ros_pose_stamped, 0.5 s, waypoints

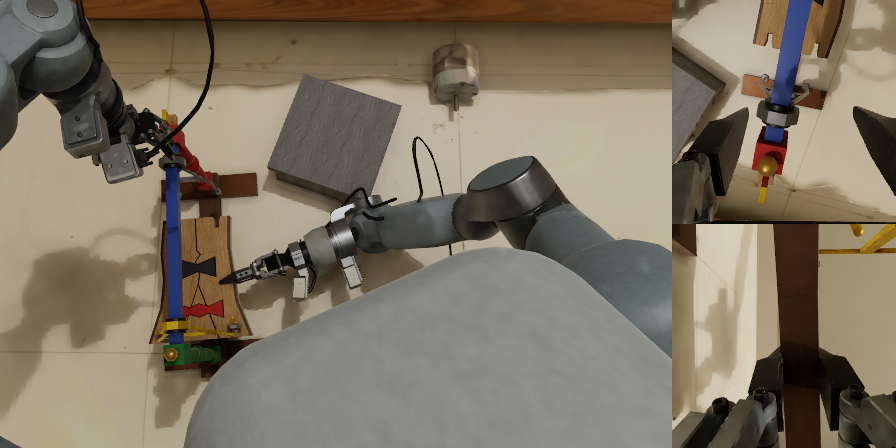R 292 144 133, 8 100 1, -6 -1 100, 20. L 455 154 375, -12 -2 -99, 13 99 -3, 67. Camera 93 13 1203, 20 -9 -98, -41 -91 0
right_pose: {position: {x: 0.2919, y: 0.1438, z: 0.1332}, orientation: {x: 0.006, y: 0.703, z: 0.709, w: 0.048}}
right_gripper: {position: 0.0200}
left_pose: {position: {x: 0.4550, y: 0.1538, z: 0.3750}, orientation: {x: -0.064, y: -0.996, z: 0.012, w: 0.060}}
left_gripper: {position: 0.0668}

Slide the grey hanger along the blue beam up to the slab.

right_pose: {position: {x: 0.2922, y: 0.1439, z: 0.1334}, orientation: {x: 0.006, y: 0.703, z: 0.709, w: 0.049}}
right_gripper: {position: 0.0000}
left_pose: {position: {x: 0.4717, y: 0.1304, z: 0.3573}, orientation: {x: -0.167, y: -0.986, z: -0.002, w: -0.001}}
left_gripper: {position: 0.0658}
